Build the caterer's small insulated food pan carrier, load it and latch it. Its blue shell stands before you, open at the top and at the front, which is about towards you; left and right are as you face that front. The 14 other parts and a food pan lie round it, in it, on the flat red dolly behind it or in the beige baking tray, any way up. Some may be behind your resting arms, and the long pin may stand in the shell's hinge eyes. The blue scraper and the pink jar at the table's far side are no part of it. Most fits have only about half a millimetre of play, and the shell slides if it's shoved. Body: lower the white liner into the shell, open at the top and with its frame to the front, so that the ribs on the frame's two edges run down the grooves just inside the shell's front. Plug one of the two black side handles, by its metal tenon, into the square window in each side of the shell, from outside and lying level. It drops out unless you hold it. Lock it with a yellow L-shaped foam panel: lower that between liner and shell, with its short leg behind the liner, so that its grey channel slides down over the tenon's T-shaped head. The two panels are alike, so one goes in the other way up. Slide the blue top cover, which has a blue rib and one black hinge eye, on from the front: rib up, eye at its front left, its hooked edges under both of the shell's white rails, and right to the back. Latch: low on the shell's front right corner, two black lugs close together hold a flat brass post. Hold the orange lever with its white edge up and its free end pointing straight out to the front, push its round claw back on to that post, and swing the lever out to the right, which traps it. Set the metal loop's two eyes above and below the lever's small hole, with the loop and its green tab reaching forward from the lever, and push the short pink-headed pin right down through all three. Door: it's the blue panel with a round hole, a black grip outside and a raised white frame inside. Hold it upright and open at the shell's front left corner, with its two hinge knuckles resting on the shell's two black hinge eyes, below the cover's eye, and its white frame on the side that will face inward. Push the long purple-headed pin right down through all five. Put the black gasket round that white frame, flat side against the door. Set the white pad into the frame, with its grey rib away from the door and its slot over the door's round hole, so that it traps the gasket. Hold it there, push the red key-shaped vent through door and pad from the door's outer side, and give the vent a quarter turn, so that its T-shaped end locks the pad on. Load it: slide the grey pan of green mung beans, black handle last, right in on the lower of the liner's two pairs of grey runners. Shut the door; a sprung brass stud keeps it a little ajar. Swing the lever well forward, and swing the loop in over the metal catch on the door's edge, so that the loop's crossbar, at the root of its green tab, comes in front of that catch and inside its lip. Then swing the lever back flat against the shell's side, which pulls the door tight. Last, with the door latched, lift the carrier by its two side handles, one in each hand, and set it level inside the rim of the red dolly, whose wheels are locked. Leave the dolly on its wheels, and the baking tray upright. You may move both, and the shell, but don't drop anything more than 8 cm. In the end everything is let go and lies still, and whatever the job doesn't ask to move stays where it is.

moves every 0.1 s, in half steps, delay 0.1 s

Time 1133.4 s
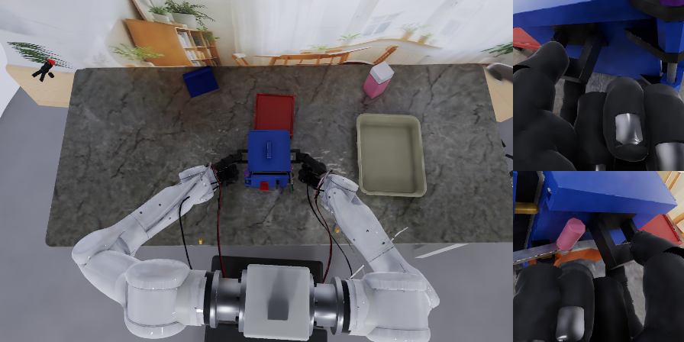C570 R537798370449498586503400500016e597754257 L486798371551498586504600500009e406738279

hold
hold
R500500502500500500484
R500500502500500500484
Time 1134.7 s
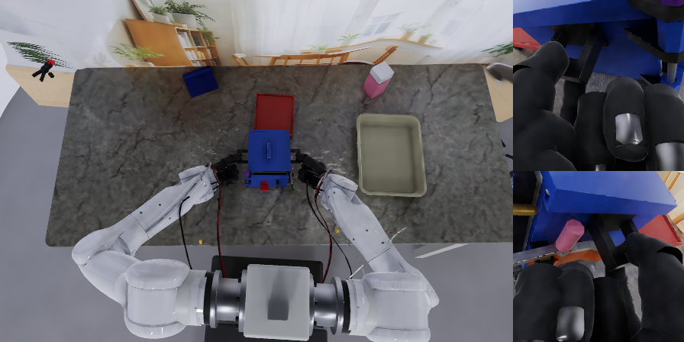C570 R537798370449499586503400500010e597754257 L486798371551499586503600499009e406738279

R500434502 L500434506
R498424508 L499424514
R499430516 L499430524
R497434524 L500434532
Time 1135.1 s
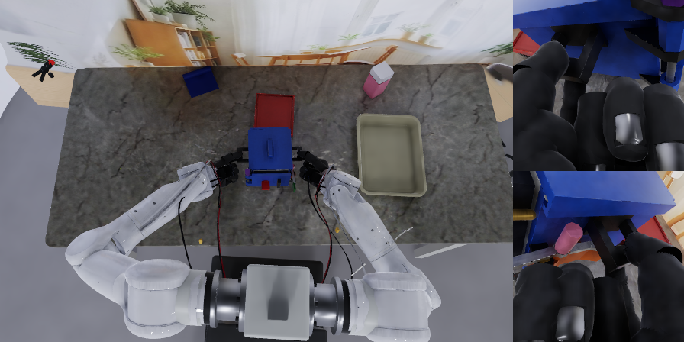C570 R537789369450501586502400502010e598754258 L486789369551500586503600498009e404735280

R500452546 L503452556504502500494
R501470562504502504494 L506468574
R503482572 L506480584504502498494e540516540
R504486574502502504494 L506484586e544516540
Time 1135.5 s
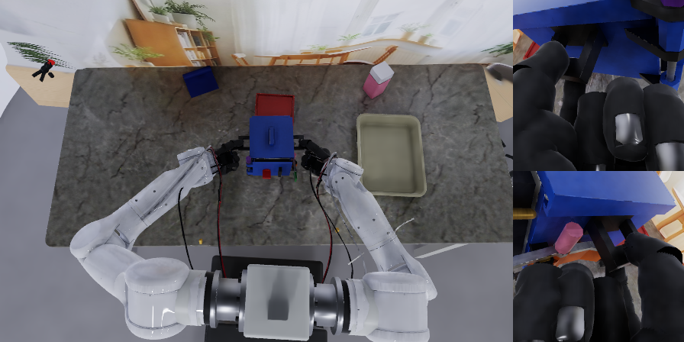C570 R539784378450500587502400502010e596754264 L487784379553501585502600498009e407735285

R501486556 L503486568
R501486556504502502494 L503484568506500498494
R501488564 L504486578
R501486556502502502494 L503484568504500500494
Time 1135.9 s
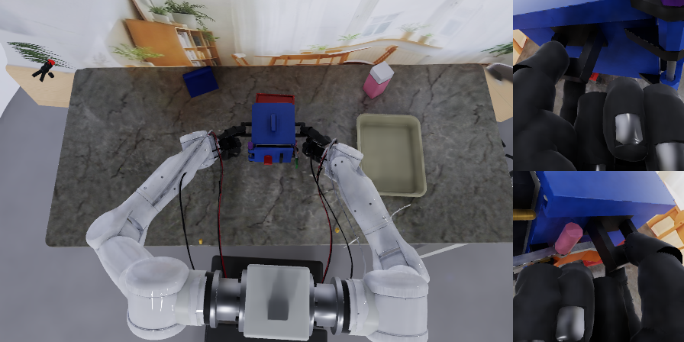C570 R540784390452500588502400501010e593752273 L489785391555500584503600498009e415737292

R501486556 L503484566
R501490558502502502494 L503488568502502498494
R501486556 L503484566
R498484534 L500482544
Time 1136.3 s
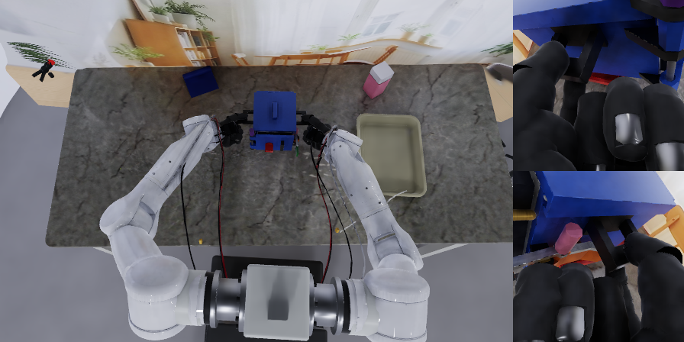C570 R542785400453501589502400502010e589750282 L490786403556500583503600498009e422736300

R497486528504502502494 L500484536
R497490530 L500486536
R497486530 L500484538
R497486526 L502482534504500500494
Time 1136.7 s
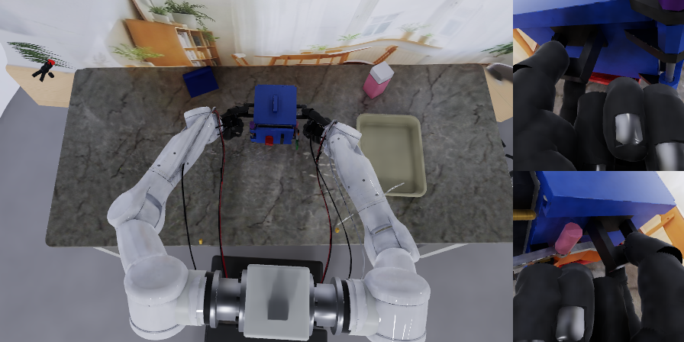C570 R542785405455500589502400501010e587748286 L491786409556500583503600498009e426735304

R497486522 L499482528
R495486520 L499484526
R497486518 L499484526
R497486518 L499484524
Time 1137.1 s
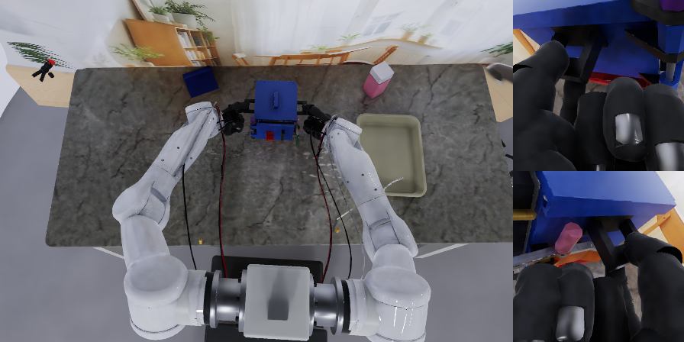C570 R543785409455500589502400501010e586747289 L491786412557500582502600498009e429733307

R495486518 L499484524
R495486514 L499482520
R494486508 L497482514
R494486504 L496484510
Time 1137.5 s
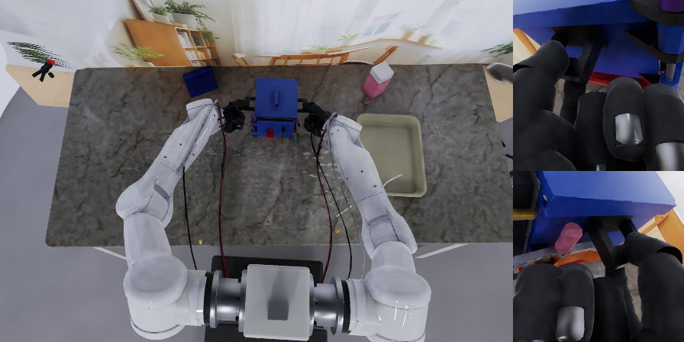C570 R543785411455500589502400501010e586746291 L492786414557500582502600498009e431733309

R494486504 L496484510
R494486504 L496484510
R494486504 L496484510
R494488504 L498486508
R494492502 L498490506
R496494502 L500494504
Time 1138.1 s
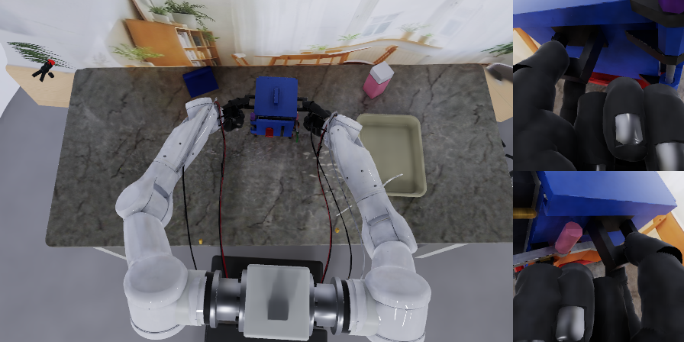C570 R543784411455499589502400500010e585746291 L491784415556500583503600499009e431732309

R496496502 L500496502
hold
hold
hold
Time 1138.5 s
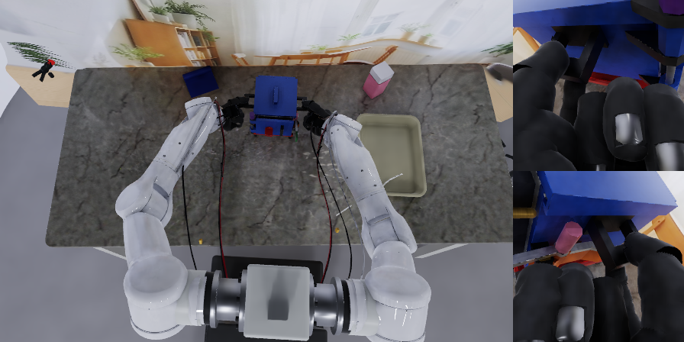C570 R542783411455499589502400500010e585746291 L491784416556499583503600499009e431732309

hold
R500510500496502502494 L502508498498502500494
R500516500 L502516498496502500494
R500516498 L504516498
R502514500 L504516498
R502516500498500500494 L504518498
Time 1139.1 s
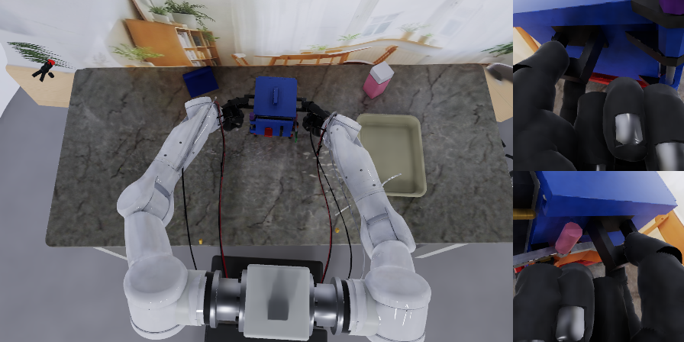C570 R542785412455500589504400501010e585746292 L491785416556500583503600498009e432732310

R502516498 L502516496
R500514500 L502516496
R500516500 L502518498
R502514498 L504518496
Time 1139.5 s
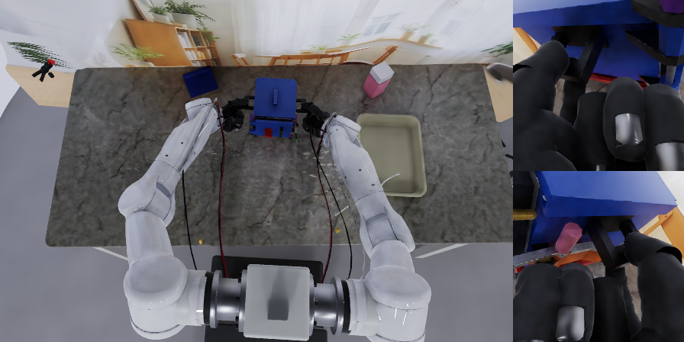C570 R542788412455500589504400502009e584746292 L491788416556500583503600498009e433732310

R502508498 L504510496
R500504498 L502506496
R500504498 L502506496
R502504498 L502506496
R500504498 L502506496
R500504498 L502506496
L502506496
L502504498
L502504498
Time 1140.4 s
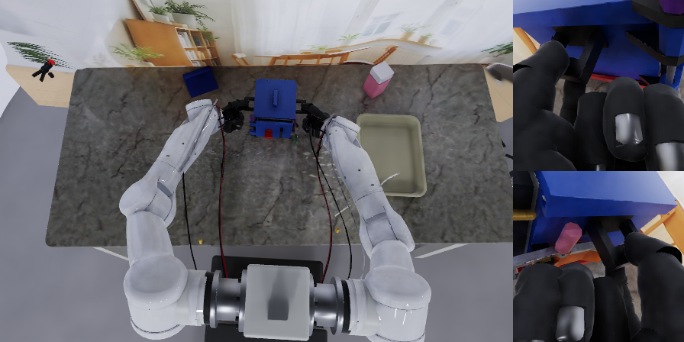C570 R542789412455500589504400502009e584746292 L491789416556500583503600498009e433732310

L502502498
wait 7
R500502500500500500515 L502502498498500500515
R500502500500500500515 L502502498498500500515
R500500500500500500509 L500500500500500500508
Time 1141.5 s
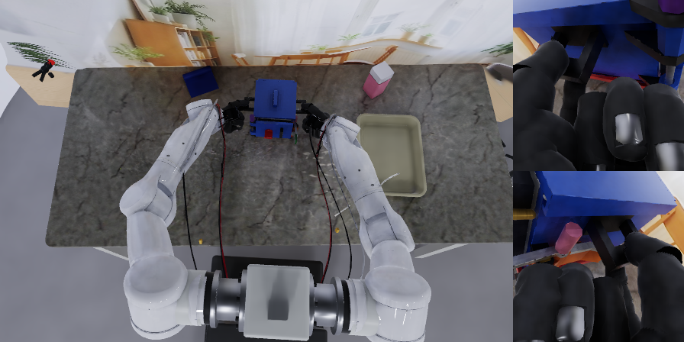C570 R542789412455500589504400502013e584746292 L492789415557500582503600497013e434732310

R508502500 L482504505
R508502502 L482506505
R508502502 L490504502
R506502500 L494502500
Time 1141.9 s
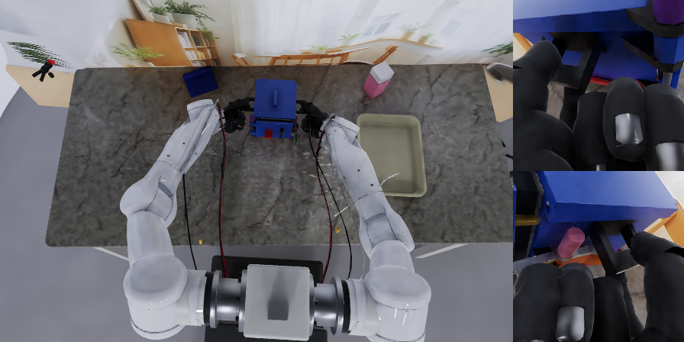C570 R541789411455500589504400502017e584746292 L492789416557500582503600497017e434732310

R504500500
hold
R523502485 L475502489
R547502472 L451502478
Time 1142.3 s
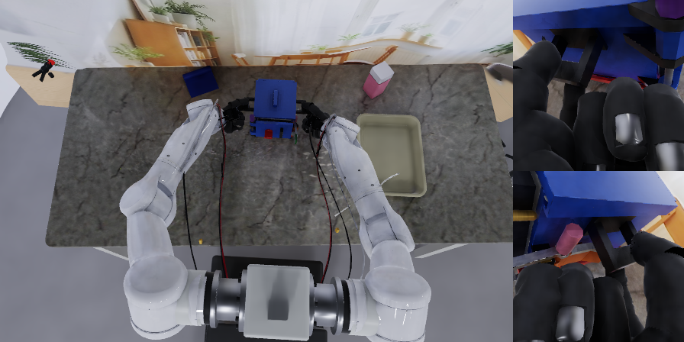C570 R543789411455500589504400502017e585746291 L491789415557500582503600498017e433732310

R537504478 L461504482
R529502481 L471502481
R529500477 L471500481
R537502476 L461504482
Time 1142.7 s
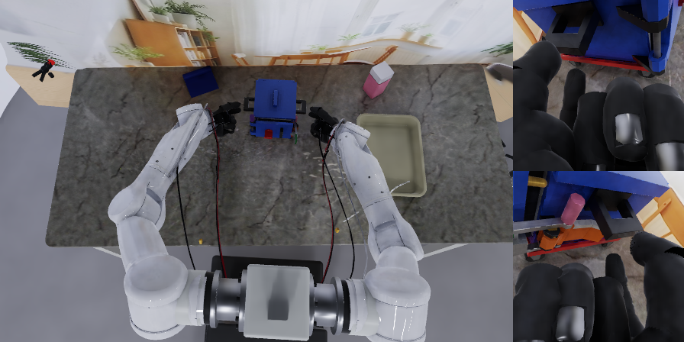C570 R550789407455500589504400502017e590747287 L483789412556500583503600498017e426733306

R519502487 L479502489
R513500489 L486500491
R513500487 L485498489
R515500487 L481502489
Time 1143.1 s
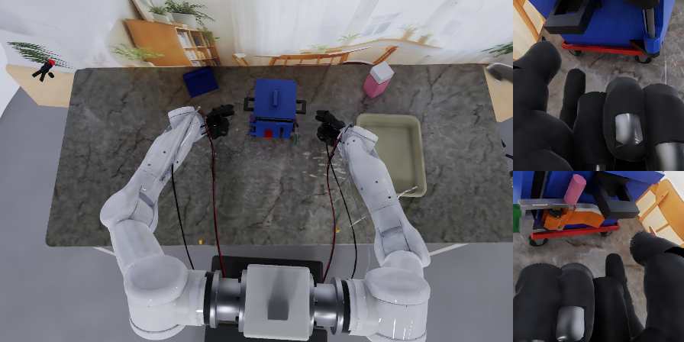C570 R555789404455500590504400502017e594747283 L478789410556500583503600498017e422733303

R512500489 L488502491
R512500491 L490500492
R512502491 L490500492
R512500491 L488500491
